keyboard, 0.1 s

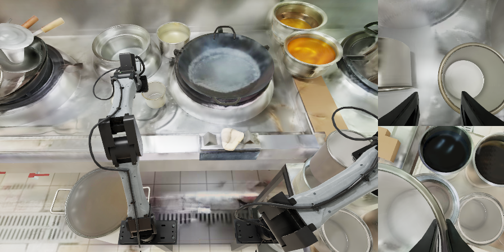R 476 553 217, 45 87 18, 34 2 -94, 9. L -245 696 683, -8 78 62, 99 -1 13, 43. Camera 859, -2 83 56, 100 3 0

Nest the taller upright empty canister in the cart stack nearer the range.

R> d3 f2 s3 e1 x9
